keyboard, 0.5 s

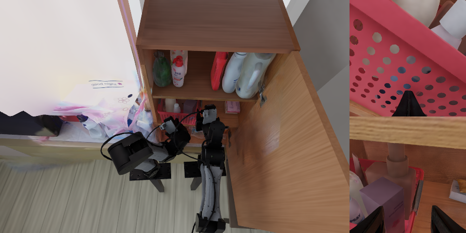R 121 763 425, -16 21 96, 99 -2 16, 45. L -1 889 437, 1 25 97, 83 -54 13, 0. Camera 972, -1 89 46, 100 1 0

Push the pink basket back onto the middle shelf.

L> d1 w10 q1 l1
